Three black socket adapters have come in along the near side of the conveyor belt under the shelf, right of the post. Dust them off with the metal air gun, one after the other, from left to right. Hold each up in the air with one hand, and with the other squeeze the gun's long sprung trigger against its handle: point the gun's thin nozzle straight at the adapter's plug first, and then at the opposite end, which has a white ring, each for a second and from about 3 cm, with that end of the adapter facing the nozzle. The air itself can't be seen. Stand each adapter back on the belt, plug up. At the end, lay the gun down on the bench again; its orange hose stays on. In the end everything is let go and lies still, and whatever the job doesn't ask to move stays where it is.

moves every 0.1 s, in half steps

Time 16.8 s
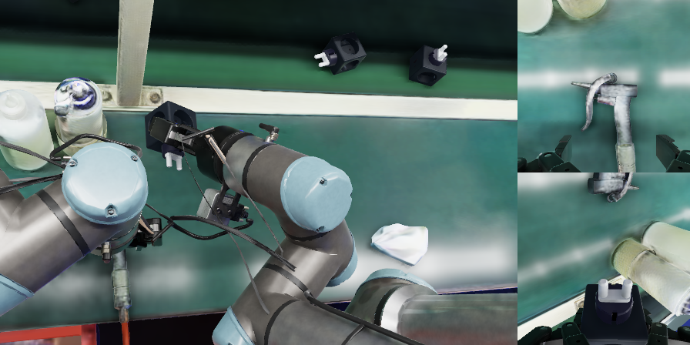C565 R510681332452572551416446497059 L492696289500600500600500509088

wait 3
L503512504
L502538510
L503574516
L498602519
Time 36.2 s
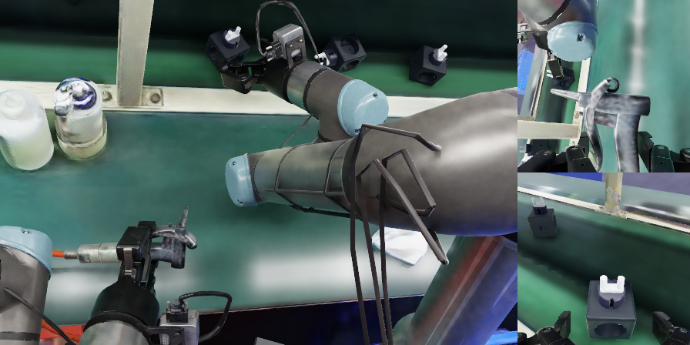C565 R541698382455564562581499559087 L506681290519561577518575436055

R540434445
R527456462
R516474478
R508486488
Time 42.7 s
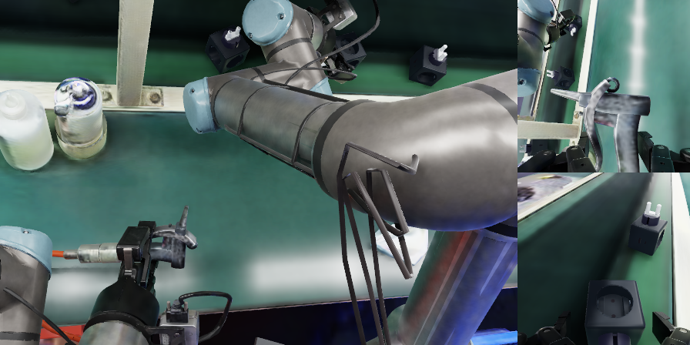C565 R597705396569564533543500410087 L506681290519561577518575436055

R529524510
R513512505
R505504503
hold
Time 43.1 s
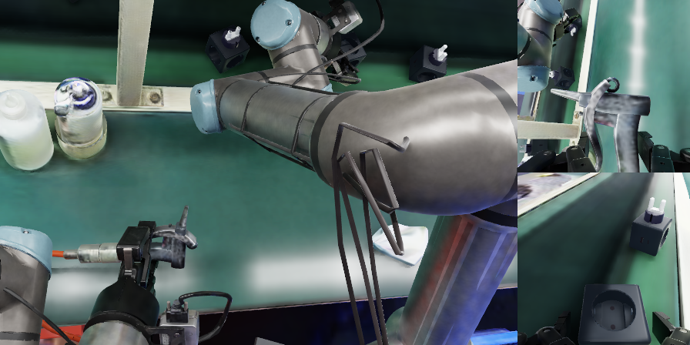C565 R600708397569564534543500410087 L506681290519561577518575436055

R496496501
R494494499
R494494499
R496494499
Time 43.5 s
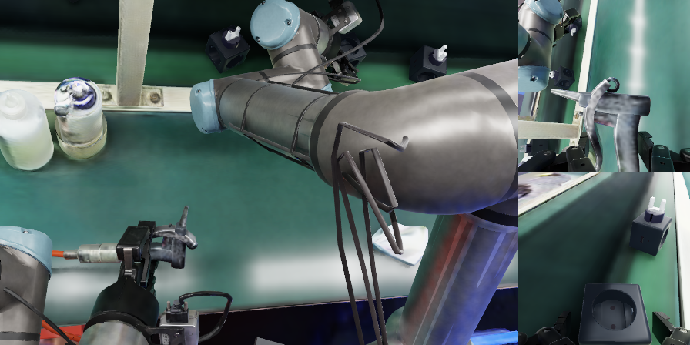C565 R600708397569564533543500410087 L506681290519561577518575436055

R496494499
R498496500
hold
hold
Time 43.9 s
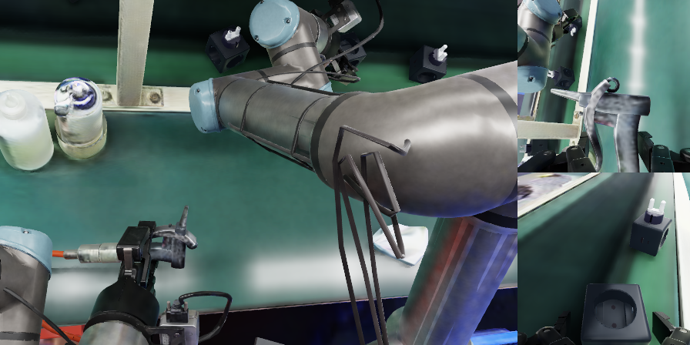C565 R599708397569564533543500410087 L506681290519561577518575436055

hold
hold
R502502500500500500460 L502500500491500498490
R502502500500500500460 L502500498483500495490
R502502500498500500460 L502502498467500490490
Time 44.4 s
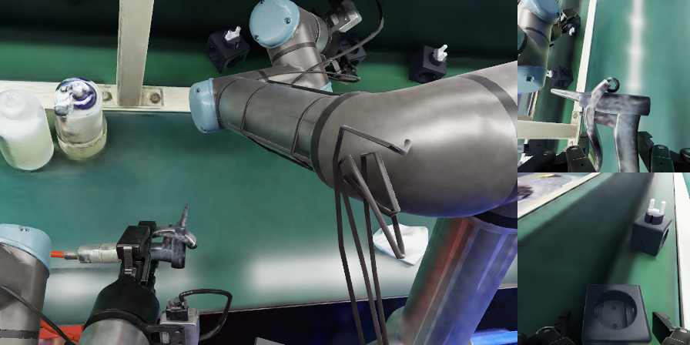C565 R599707397569564534543501410082 L506681290519563575518573434055

L502502498456500486490
R502502498498500500460 L501502496447500482490
R500502498500500500460 L501502496443500481490
R500502500500500500460 L501502496441500479490
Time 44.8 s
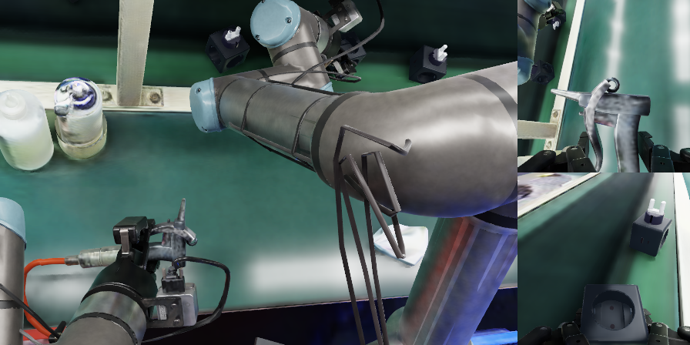C565 R600707397569564533543500410059 L506682290523576561523557421055

R500502500500500500460 L503500493438500478490
R500502500500500500460 L503500493438500478490
L503500493438500478490
L503498493438500478490
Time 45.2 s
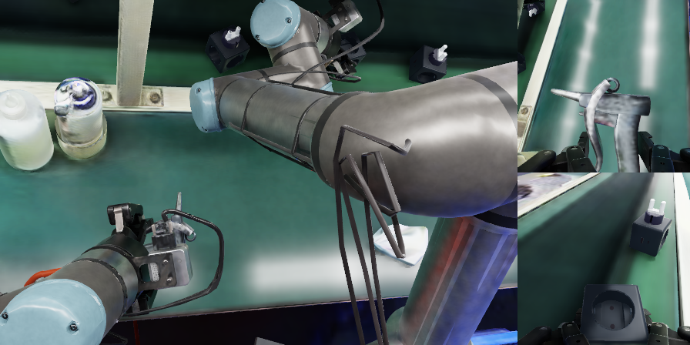C565 R600708397569564533543500410059 L506682289530587540527532409055

L503498493438500478490
L503498493438500478490
L505496493438500478490
L505496495445500479490
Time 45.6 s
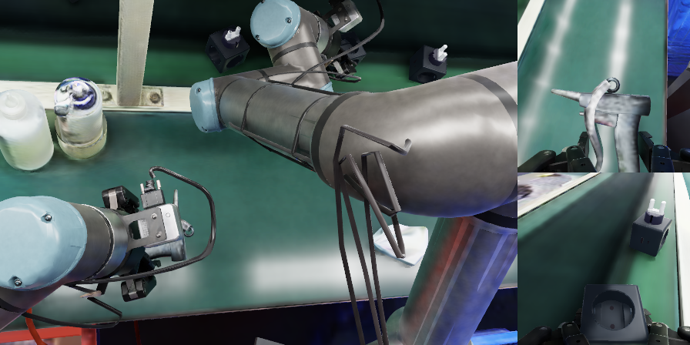C565 R600708397569564533543500410059 L506682288537591516528505404055

L505496495451500481490
L505494497466500484490
L504494499480500490490
L504494501489500494490
